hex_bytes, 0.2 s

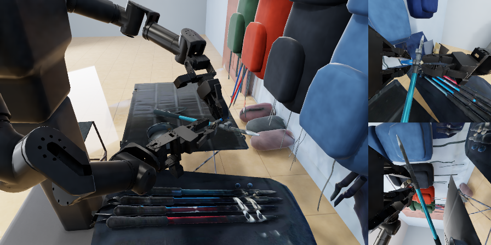R 92 438 638, 74 -2 67, -67 0 74, 32. L 139 433 680, 39 65 -66, -42 76 50, 18. Camera 627, 0 56 83, 100 0 0

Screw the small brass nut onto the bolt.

8087F57FC7FB80B2D1A55800800800800800800FFF
